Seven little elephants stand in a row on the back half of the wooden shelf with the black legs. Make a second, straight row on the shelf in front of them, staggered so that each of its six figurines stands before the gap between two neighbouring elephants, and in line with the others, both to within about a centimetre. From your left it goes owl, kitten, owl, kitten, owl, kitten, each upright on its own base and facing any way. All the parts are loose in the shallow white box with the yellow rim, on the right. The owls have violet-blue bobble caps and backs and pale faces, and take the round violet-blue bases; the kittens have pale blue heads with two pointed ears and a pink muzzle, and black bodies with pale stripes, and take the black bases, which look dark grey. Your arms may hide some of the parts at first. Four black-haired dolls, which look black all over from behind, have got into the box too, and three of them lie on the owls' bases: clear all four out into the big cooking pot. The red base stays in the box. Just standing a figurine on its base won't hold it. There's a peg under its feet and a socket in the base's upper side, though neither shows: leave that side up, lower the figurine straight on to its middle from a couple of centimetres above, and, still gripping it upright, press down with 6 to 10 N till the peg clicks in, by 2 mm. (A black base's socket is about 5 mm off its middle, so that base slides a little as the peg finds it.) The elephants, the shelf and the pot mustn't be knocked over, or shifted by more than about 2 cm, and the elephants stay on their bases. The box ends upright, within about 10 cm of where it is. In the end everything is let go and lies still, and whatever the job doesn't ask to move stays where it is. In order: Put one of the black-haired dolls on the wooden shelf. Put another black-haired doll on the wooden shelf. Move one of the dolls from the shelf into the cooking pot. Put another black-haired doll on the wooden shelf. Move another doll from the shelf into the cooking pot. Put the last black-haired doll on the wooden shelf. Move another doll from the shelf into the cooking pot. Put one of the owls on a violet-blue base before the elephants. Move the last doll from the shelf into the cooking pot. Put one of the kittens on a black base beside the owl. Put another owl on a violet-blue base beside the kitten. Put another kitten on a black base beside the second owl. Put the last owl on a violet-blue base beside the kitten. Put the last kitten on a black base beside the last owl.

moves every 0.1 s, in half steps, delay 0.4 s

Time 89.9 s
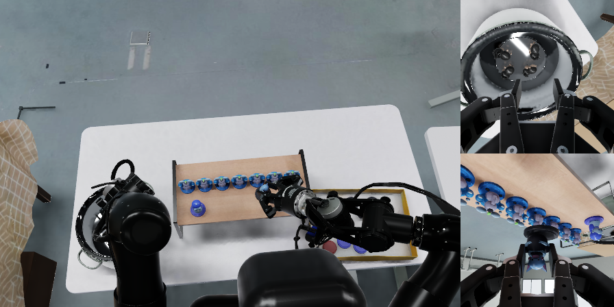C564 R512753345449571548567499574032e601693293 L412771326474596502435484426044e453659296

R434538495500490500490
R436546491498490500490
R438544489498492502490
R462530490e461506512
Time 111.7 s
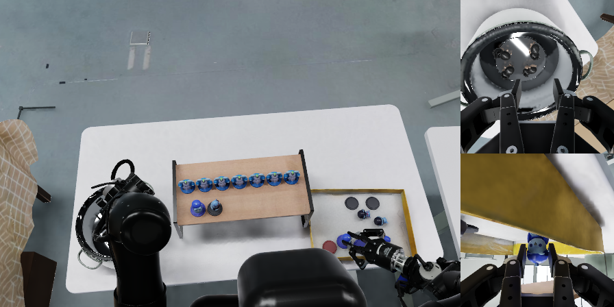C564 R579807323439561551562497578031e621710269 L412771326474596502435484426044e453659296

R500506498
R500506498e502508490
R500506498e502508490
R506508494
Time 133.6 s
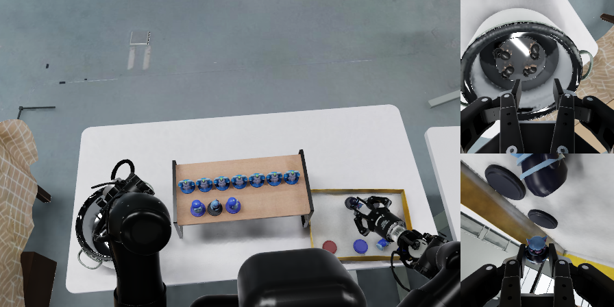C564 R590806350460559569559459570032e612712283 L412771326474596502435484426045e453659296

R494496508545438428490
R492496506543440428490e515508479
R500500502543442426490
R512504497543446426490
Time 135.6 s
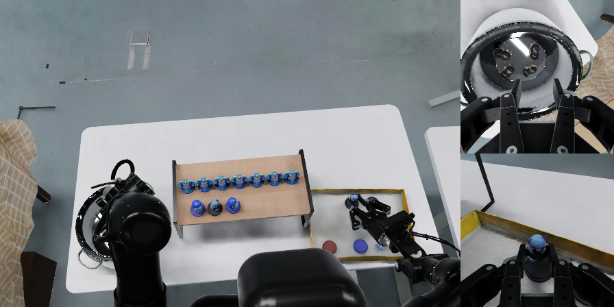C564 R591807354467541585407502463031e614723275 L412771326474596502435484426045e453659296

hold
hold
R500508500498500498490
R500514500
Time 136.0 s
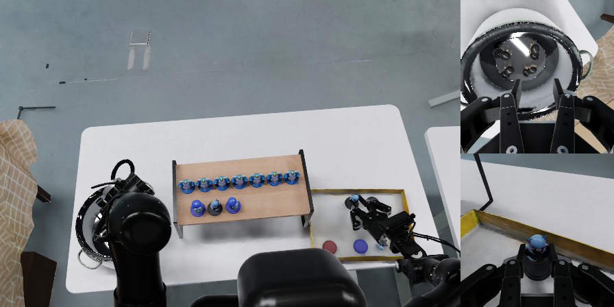C564 R592807354467541585407502463031e614723275 L412771326474596502435484426045e453659296

R498512500
R498512498e503516484
R498514498e503520480
R506518492
R500516494
R496508500
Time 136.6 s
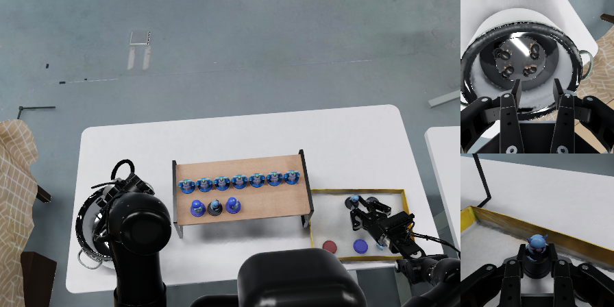C564 R591808355467542585407503463031e613724275 L412771326474596502435484426045e453659296

R496506500e503512484
R498506500e505512480
R506510494
R502510494
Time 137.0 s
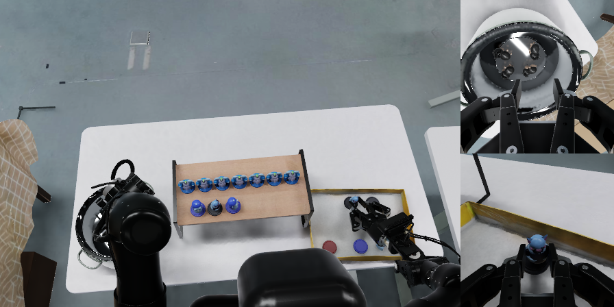C564 R592811354468542585407503463031e613727273 L412771326474596502435484426045e453659296

R498506498
R498506498
R498508498e503512484
R498508498e503514482
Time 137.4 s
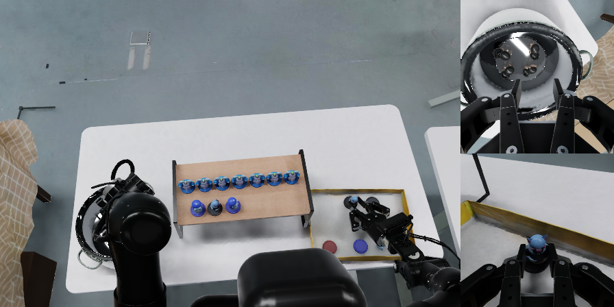C564 R592811354468542585407503463031e614729271 L412771326474596502435484426045e453659296

R500512492
R498510494
R498510496
R498510496
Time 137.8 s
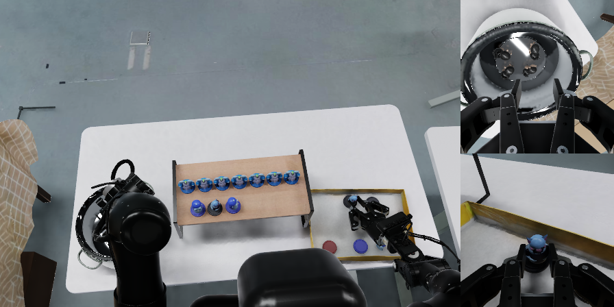C564 R592811355468541585407503463031e613730270 L412771326474596502435484426045e453659296

R500500500500500500490
hold
hold
hold
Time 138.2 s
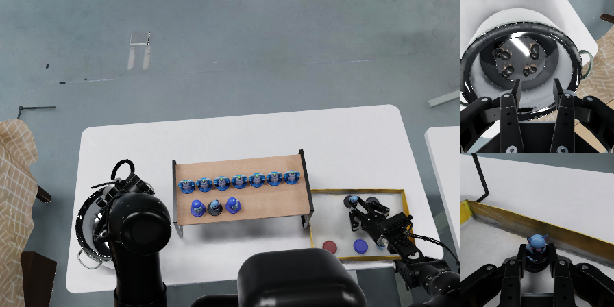C564 R592812355468541585407503463031e614731269 L412771326474596502435484426045e453659296

R500456500
R500412500
R506426506
R510470504
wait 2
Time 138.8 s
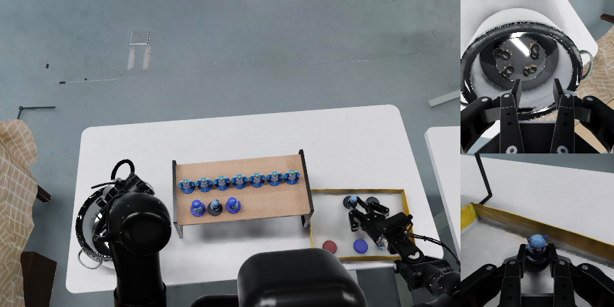C564 R591807354467542585407502463031e615728268 L412771326474596502435484426045e453659296

hold
R476474499500494500490
R454450496500488500490
R442428497502484500490
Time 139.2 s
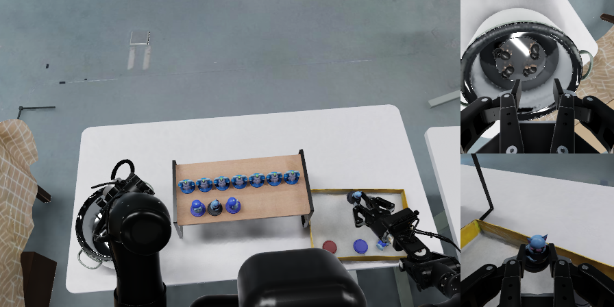C564 R592801355468541585407503464031e619722267 L412771326474596502435484426045e453659296

R438420495502484500490
R434414495502482500490
R432412495502482500490e513458483
R432410499504482500490e509462482
R432414495502482500490
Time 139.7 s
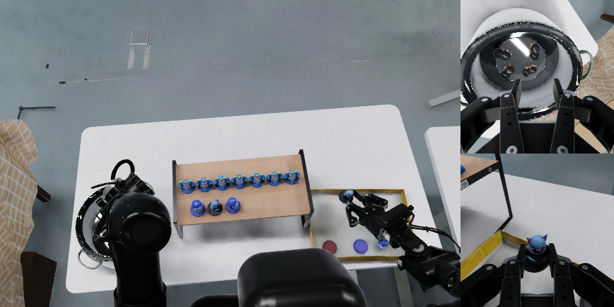C564 R582791353460542582411503455031e621714266 L412771326474596502435484426045e453659296

R430412495502482500490
R428408497504480502490
R428424495502480500490
R430436495502480500490
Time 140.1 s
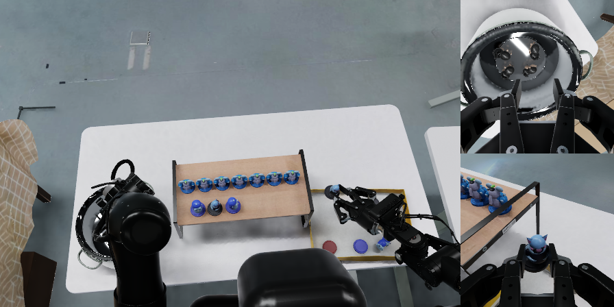C564 R567775351450542575418503443031e623706263 L412771326474596502435484426045e453659296

R428462495502480502490
R428484495502480502490
R426508491502480502490
R428520493502480500490
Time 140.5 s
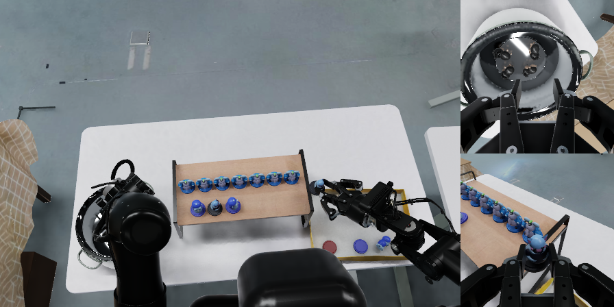C564 R553760350440542568426503433031e623700264 L412771326474596502435484426045e453659296

R430528491500480500490
R430528491498480502490
R428528491498480502490
R428526491500480502490
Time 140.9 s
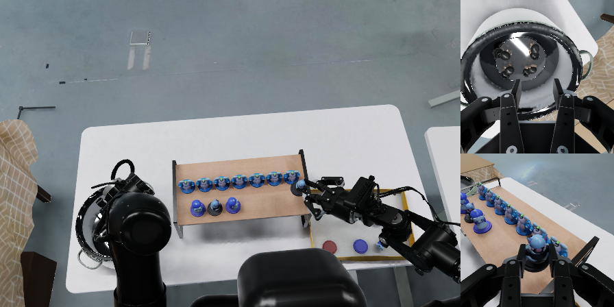C564 R541758349432541560435503424031e621701268 L412771326474596502435484426045e453659296

R428526489500480502490
R432526491500480502490
R454516494500488500490
R462512494500488500490
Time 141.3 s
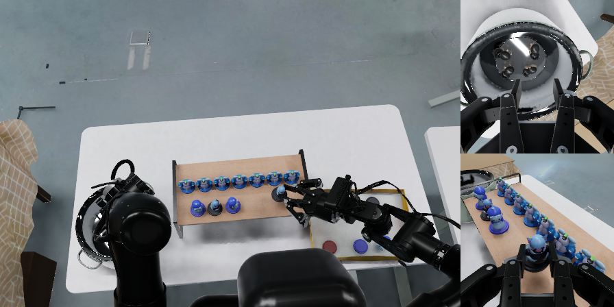C564 R526764347423542549447503415031e616708278 L412771326474596502435484426045e453659296

R462514494500486500490
R466512497500488502490
R470508497500488502490
R476510497500486500490
